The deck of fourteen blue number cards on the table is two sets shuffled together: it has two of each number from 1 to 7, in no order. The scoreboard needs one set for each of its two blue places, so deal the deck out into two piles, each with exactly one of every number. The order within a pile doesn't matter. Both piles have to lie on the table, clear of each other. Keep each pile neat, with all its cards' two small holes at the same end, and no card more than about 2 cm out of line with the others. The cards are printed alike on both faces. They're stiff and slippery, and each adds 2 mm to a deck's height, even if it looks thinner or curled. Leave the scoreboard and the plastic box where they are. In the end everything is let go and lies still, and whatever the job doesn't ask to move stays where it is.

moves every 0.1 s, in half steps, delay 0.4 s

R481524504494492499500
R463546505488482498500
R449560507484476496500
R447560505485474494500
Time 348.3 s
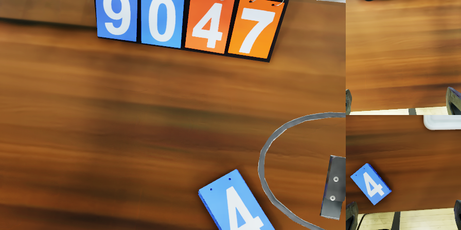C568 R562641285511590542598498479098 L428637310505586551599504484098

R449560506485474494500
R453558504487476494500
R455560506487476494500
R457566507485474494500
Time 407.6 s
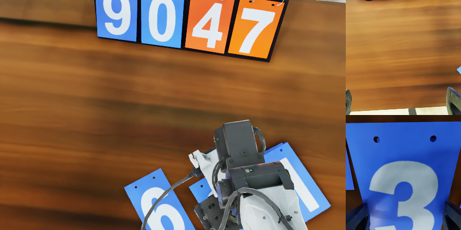C568 R527707289503600509587493548074 L428637310505586551599504484098

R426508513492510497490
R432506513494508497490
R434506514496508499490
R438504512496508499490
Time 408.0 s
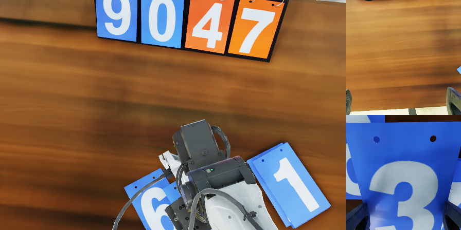C568 R515706288502600507587494549074 L428637310505586551599504484098

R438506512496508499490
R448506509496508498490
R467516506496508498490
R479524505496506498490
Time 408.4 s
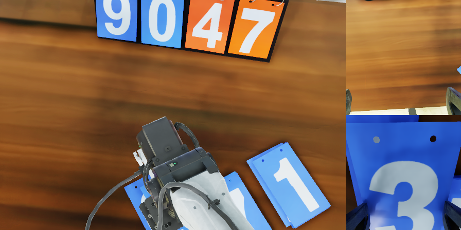C568 R504707289503600504587495549074 L428637310505586551599504484098

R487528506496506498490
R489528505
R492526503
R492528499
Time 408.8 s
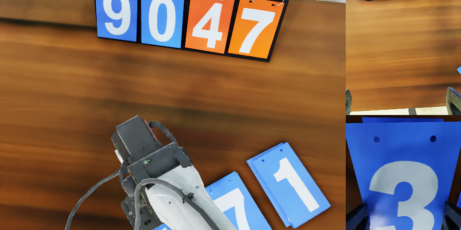C568 R498708289504600503588495548074 L428637310505586551599504484098

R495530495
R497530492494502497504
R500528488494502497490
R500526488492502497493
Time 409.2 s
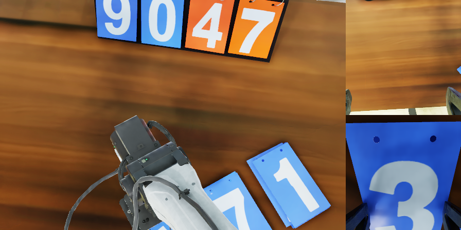C568 R497710291503600504588495547074 L428637310505586551599504484098

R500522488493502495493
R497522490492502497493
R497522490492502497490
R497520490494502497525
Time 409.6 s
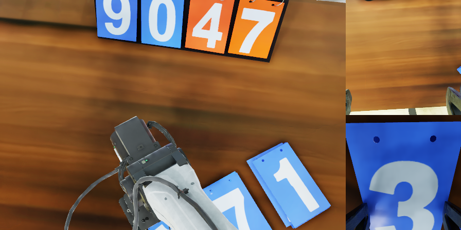C568 R497711291503600505588495546074 L428637310505586551599504484098

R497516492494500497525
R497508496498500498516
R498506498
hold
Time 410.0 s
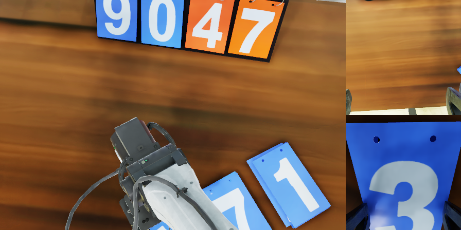C568 R497712291503600504589495546074 L428637310505586551599504484098

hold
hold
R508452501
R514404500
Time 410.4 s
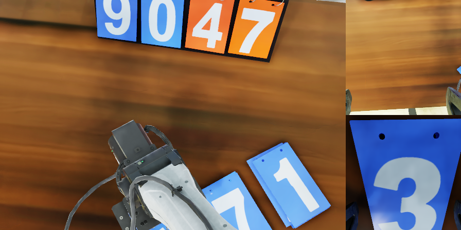C568 R497714290505600502589495546097 L428637310505586551599504484098

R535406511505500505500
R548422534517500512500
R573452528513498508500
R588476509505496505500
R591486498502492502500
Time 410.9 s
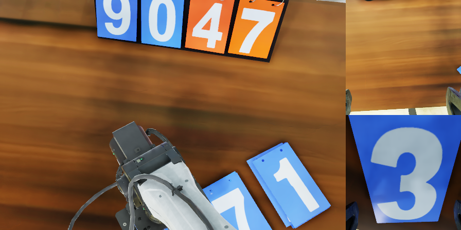C568 R499712285509599494588495546097 L428637310505586551599504484098

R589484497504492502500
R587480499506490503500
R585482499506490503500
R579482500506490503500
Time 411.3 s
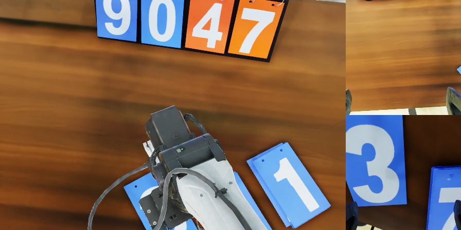C568 R511705289505600499590496543097 L428637310505586551599504484098

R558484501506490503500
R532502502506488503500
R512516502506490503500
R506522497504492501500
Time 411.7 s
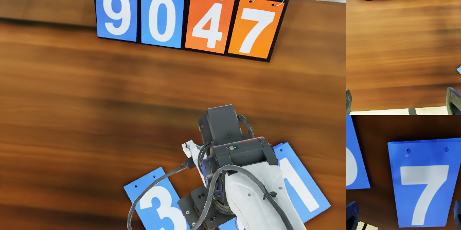C568 R525704289505600498591496542097 L428637310505586551599504484098

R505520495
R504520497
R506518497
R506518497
